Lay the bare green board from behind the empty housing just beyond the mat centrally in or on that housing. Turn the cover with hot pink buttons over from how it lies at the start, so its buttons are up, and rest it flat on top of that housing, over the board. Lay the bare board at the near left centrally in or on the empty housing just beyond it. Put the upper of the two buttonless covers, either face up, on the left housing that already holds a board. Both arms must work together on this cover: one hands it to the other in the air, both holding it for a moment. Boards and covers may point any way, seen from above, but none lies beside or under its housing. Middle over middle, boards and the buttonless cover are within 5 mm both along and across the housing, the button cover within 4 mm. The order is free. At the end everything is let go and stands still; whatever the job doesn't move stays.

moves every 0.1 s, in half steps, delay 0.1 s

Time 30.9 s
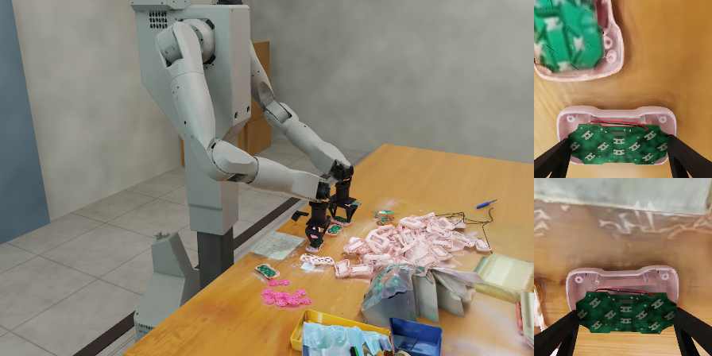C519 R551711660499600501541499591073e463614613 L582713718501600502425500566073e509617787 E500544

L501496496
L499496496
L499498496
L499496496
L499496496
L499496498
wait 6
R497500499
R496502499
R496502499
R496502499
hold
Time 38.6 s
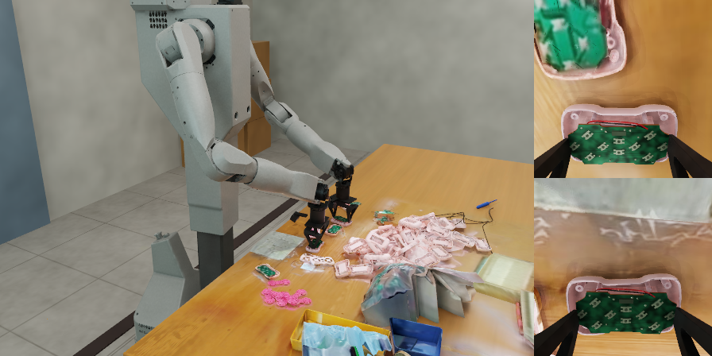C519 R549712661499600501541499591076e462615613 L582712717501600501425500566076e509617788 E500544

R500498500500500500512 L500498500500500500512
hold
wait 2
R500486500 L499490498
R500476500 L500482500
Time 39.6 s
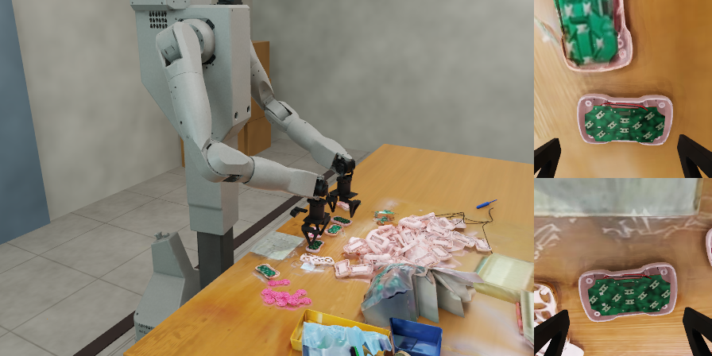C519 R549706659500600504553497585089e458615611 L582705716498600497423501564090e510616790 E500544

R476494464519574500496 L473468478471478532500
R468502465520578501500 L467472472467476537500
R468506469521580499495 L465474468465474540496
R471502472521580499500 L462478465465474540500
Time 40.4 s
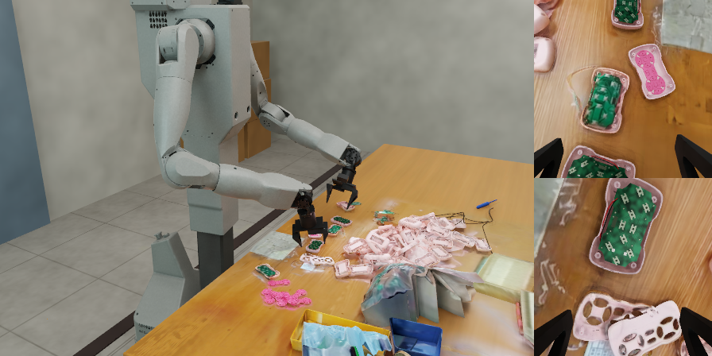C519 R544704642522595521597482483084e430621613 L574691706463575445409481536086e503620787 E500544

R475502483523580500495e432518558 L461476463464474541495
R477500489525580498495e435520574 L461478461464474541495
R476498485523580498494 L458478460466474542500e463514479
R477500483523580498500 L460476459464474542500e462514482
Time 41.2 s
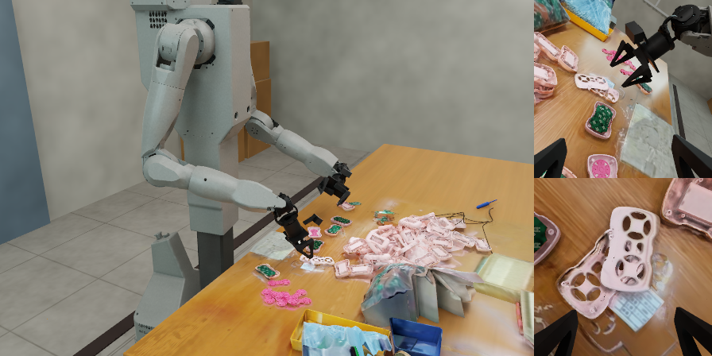C519 R538705629544590509528496404076e412629645 L565678694469513406418447520081e489627778 E500544

R517518513508518497500 L460476459465476538495e442512468
R517516513 L461480463468480535495e444508475
R513506502 L472488476480486526500
R511500496 L486490486487490517500
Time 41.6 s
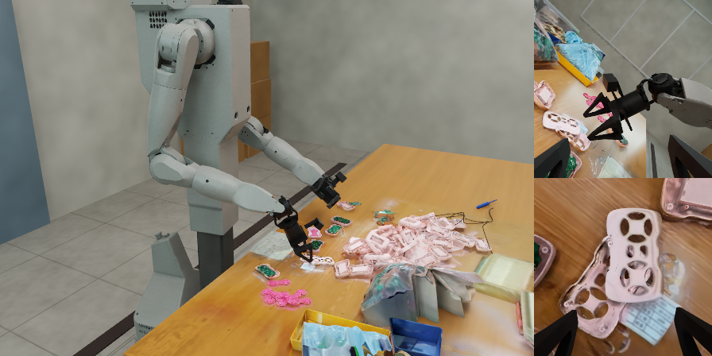C519 R539709631545589508517500401076e415630656 L558674687484483403430433523075e478630772 E500544

R508494497 L491494493494494508500
R506494498 L496496495
R504494499 L496496495
R503494497 L499496496
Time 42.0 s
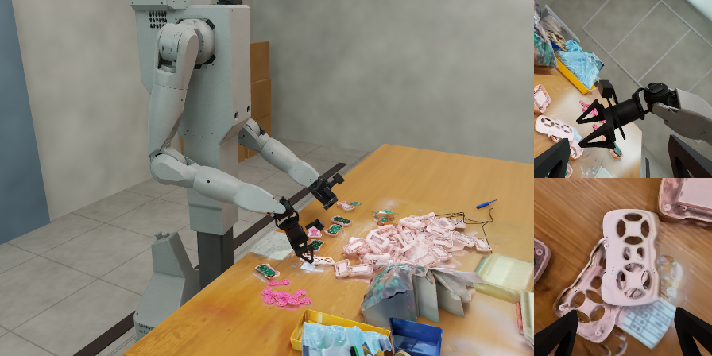C519 R540710631545589508517500401076e416630656 L557673686489479403432430523075e475630770 E500544

R503494497 L499496496
R504494499 L497498497
R504494499 L499498496
R504494499 L499498496
R504494499 L499496496
R504496499 L497496497
R502496499 L497498497
R502496499 L497498497
L499496496
L499496496
L497498497
L497498497
L499498496
L497498497
hold
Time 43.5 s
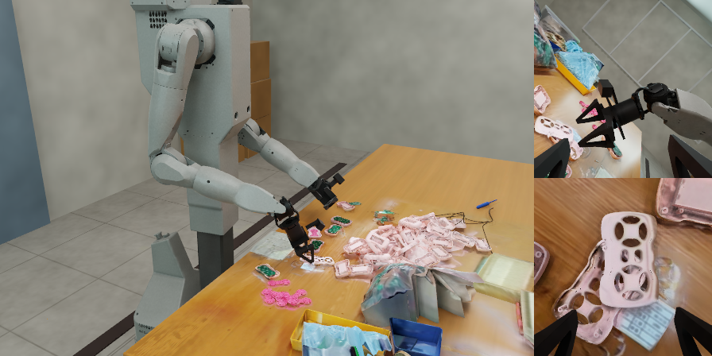C519 R541709630546589507517500401076e416630655 L557673686489479403432430523075e474630770 E500544

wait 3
R502502499503500501500
R506508500
R514514497506500498500
R521516499509500497500
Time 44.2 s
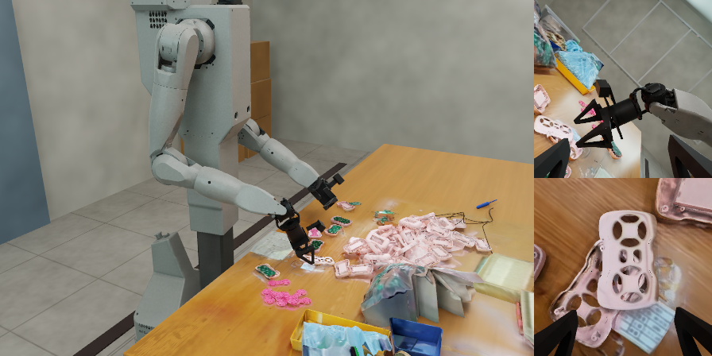C519 R541711630546589509516501401076e417631655 L557673686489479403433430523075e474630770 E500544

R517516500508502497500
R515512501506502498500
R510506503
R501506504
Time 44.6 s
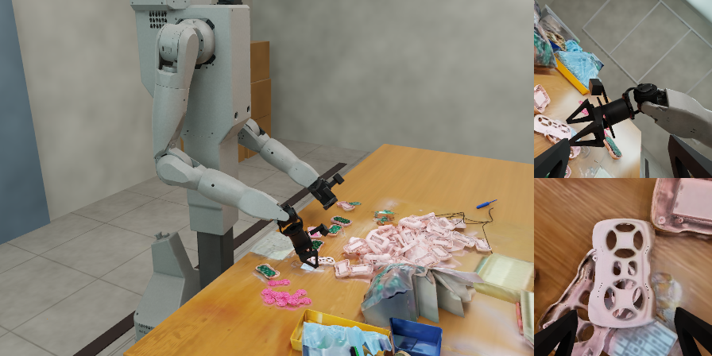C519 R545713629548587513516506401076e421631655 L557673686489479403433430523075e474630770 E500544

R497504503501500502495
R497502503501500502495
R496500501500498500490
R496502501500498500490
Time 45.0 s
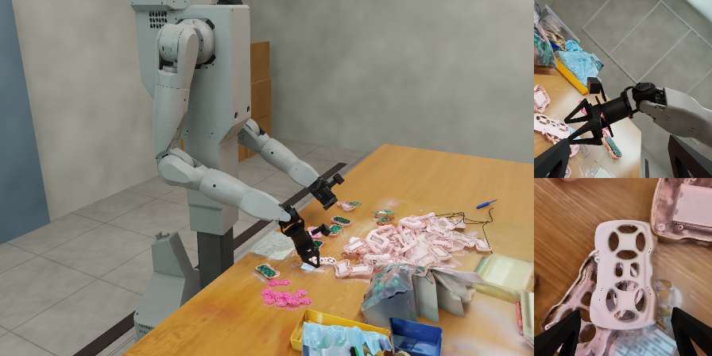C519 R546713630548587513516506401069e422631655 L557673686489479403433430523075e474630770 E500544

R496502501501500502490e504498511
R496502501499500503490e504498511
R496502501498500501490
R496502501498500501490
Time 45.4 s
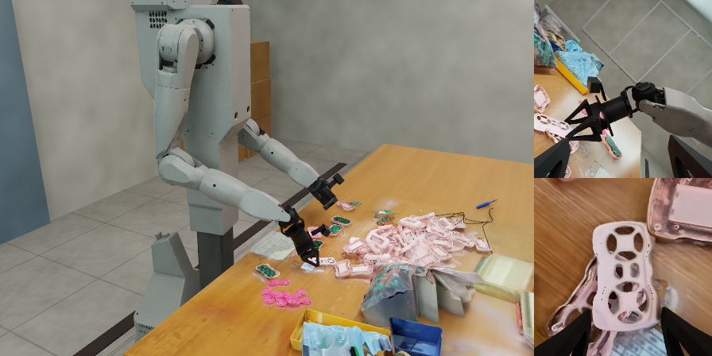C519 R546713629548586513516507401053e423631655 L557673686489479403433430523075e474630770 E500544

R496502501499500503490
R496502501499500503490
R496502501500500500495
R494502502500500500495
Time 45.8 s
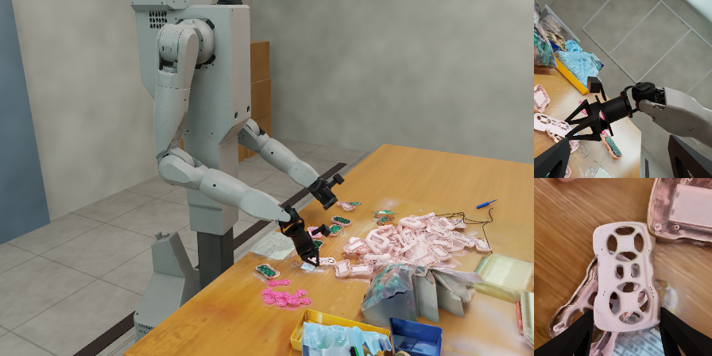C519 R546713629548586513516506401051e423631655 L557673686489479403433430523075e474630770 E500544

R494502502499500503495
R495502504499500503505
R497500503
R496502501
R496502501
R496500501
R496502501
R497502503
R496500501
R494502502
R494502502
R496502501
R496502501
R496500501500500500514
R494502502501500502513
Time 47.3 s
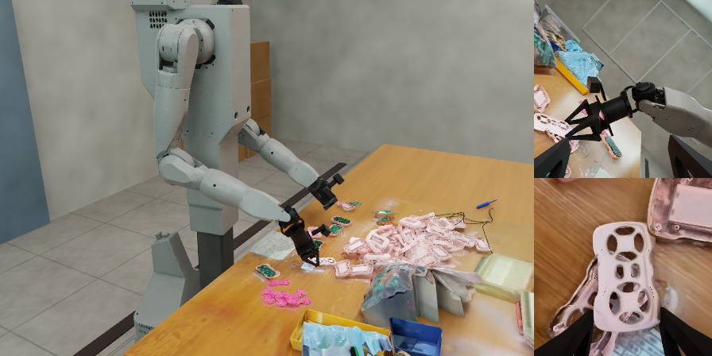C519 R546713629549586513516506401053e423631655 L557673686489479403433430523075e474630770 E500544

R496502506501500502509
R495502504
R495500504
R496500506
R500498506501496502500
R502494506501492502500
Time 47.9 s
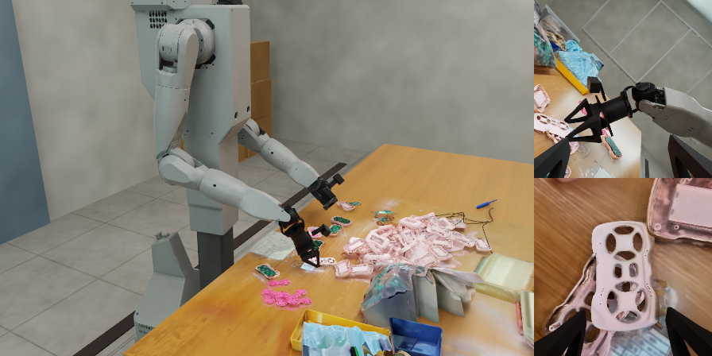C519 R546713629548586513516506401062e423631655 L557673686489479403433430523075e474630770 E500544

R504498501498492501500
R504506501498492501500
R504506499
R499508498
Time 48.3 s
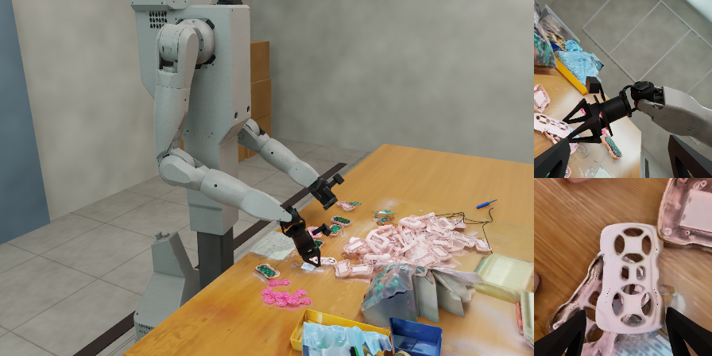C519 R547713630548586516520507402062e424631654 L557673686489479403433430523075e474630770 E500544

R496506499
R496504501
R494504502
R494504502
R494504502
R494504502
R494502502
R496502501
R496502499
R496502499
R494502500
R496502501
R496502501
R496500499501500502495
R496500501501500502495
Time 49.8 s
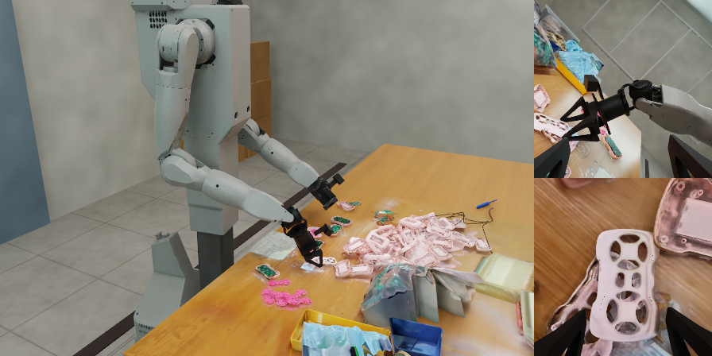C519 R548713629548586516521507402062e425631653 L557673686489479403433430523075e474630770 E500544

R496502499498500501490
R495502498498502501490
R494502496498502501490
R494502496499502503490
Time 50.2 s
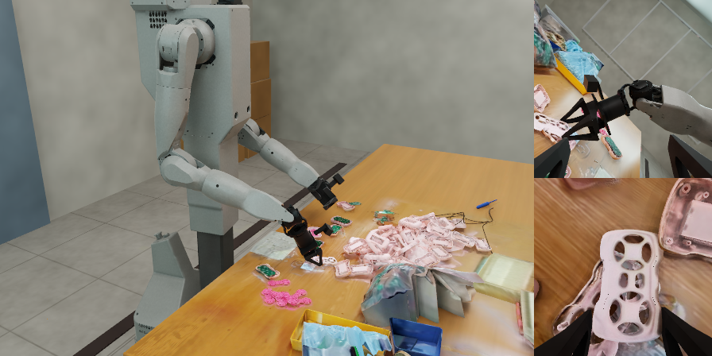C519 R549713630548586517521507403053e425631653 L557673686489479403433430523075e474630770 E500544

R494502496499502503495
R494502496499502503495
R494502496499502503495
R494502496499500503505
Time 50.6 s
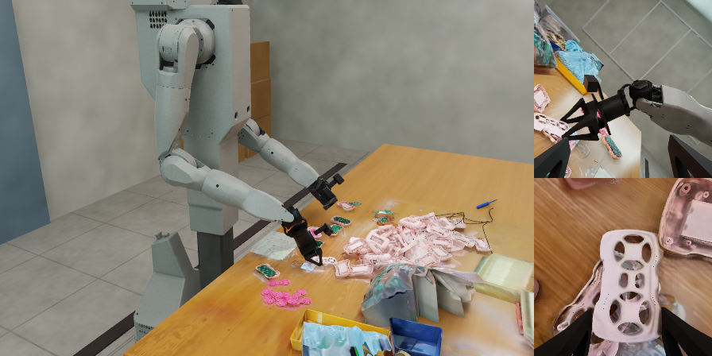C519 R549713630548586517521507403053e425631653 L557673686489479403433430523075e474630770 E500544

R494502496
R494500496
R496500495
R496500495
R494500496
R494500496
R496502495
R494500496
R494500496
R494502496
R494502496
R492498496 L502496499
R489496498 L502496499
R483482500 L504494499
R476468504 L505492496
R481448517508500493500 L507488495e513494512
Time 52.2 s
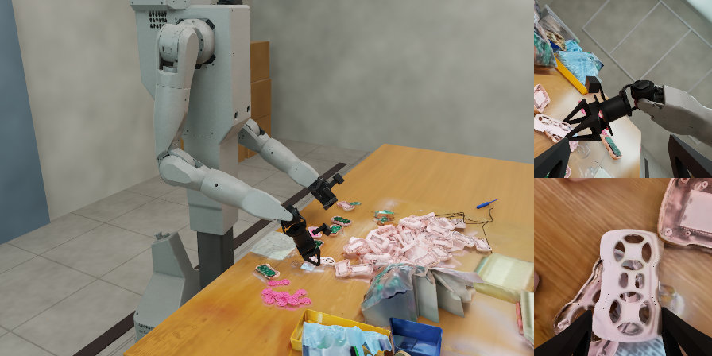C519 R546713630546587515520506402053e423631654 L557673686489479403433429523075e474630770 E500544

R490432527517498488500 L507488495498502501500e514494514
R507422549538496476500 L505488496
R518420557552496467500 L511490502
R523422566562496461500 L512492504
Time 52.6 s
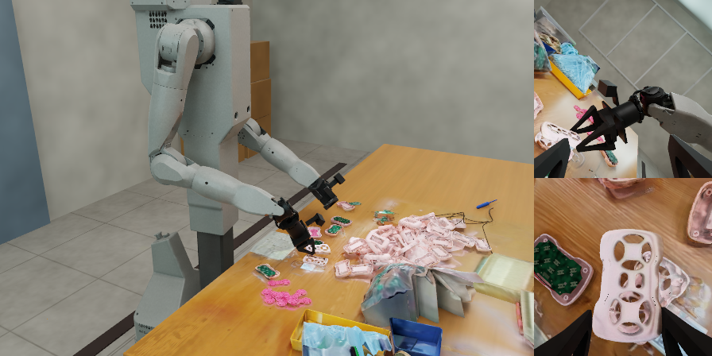C519 R543703637553579531523522405053e416630656 L557671683489477403434429525075e475630770 E500544

R528424579571494456500 L509492501
R530422585575494454500 L506490494
R528432584574496457500 L505488485e509496507
R531426580574496457500 L503486471e509496501
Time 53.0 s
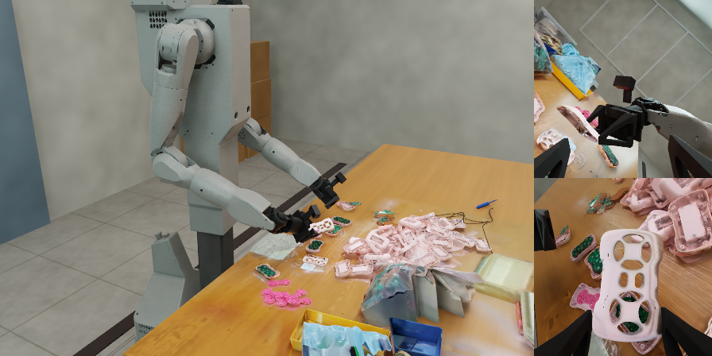C519 R546689651569536563538557427053e418631661 L559670682489477403434429524075e476630770 E500544

R535422579573496455500 L499486466
R537422568567498457500e563498522 L501488472
R534428560562498461500e564496513 L500490477
R521448541543496472500 L498492484
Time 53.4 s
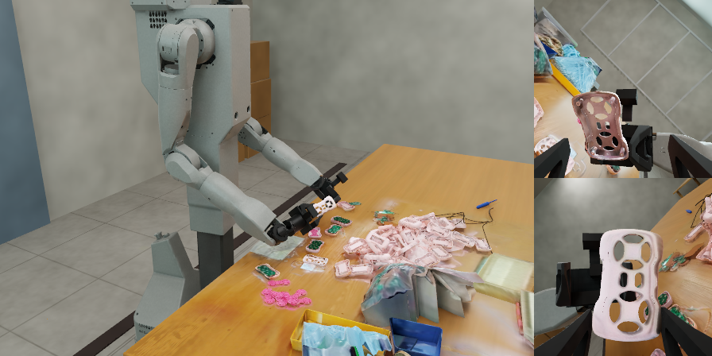C519 R550676667570480569558573463053e428631668 L559668678489478403433429523075e477630770 E500544

R519462523527500480500 L498494488
R514472510512500487500 L500496494
R509480501506502492500e504498486 L499498498
R507484495e497498484
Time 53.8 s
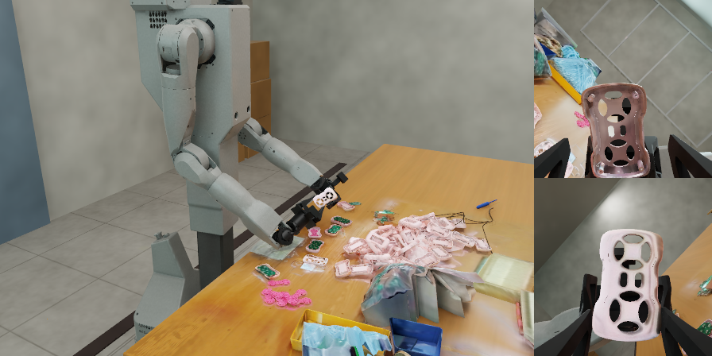C519 R553672673566461565566572477053e434630670 L559668676489478403433429524075e477630769 E500544

R500488489
R501488491
R504486492
R504486492
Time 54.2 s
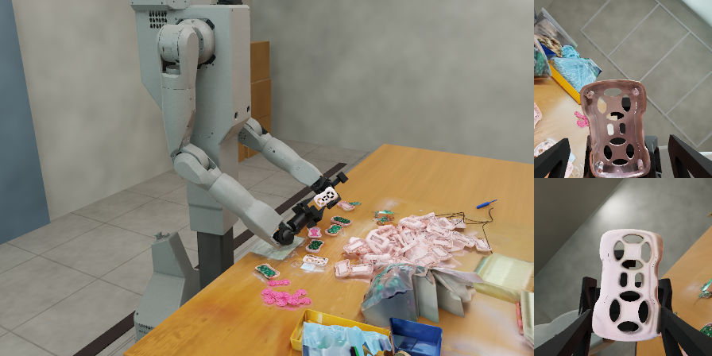C519 R553672673566461564566572477053e434631668 L559668676489478403433429523075e477630768 E500544

R502486493
R502484493
R502484493
R504484492
R504486492
R504486492
R504484492 L501498496498498505500
R504484492 L499498492496498508500
R502484493 L497498484491496512500
R504484492 L493500481489494517500
R504486492 L494500483490494514500
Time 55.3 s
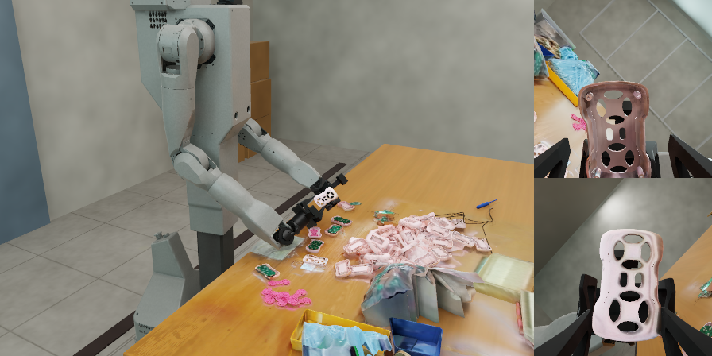C519 R553672673566461564566572477053e434631668 L559668674492475404437427525075e476630766 E500544

R504484492 L495498485491496512500
R502484493 L495500493494496508500
R502484493 L497500499498498505500
R504486492 L499500503499498503495
